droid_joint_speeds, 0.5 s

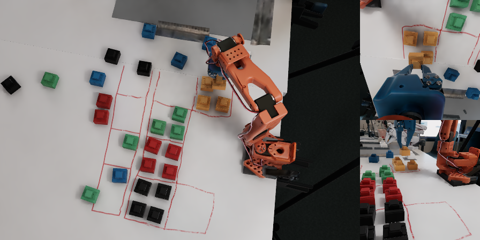R joints 53 -2 8 86 59, 118 -153 78, -2 -1 -100, 100 6 -2, 15. Camera 150 212 896, 4 -29 -96, -99 -15 0

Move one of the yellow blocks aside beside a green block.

[-0.52, 0.64, -0.82, 0.17, -0.70, 1.00]
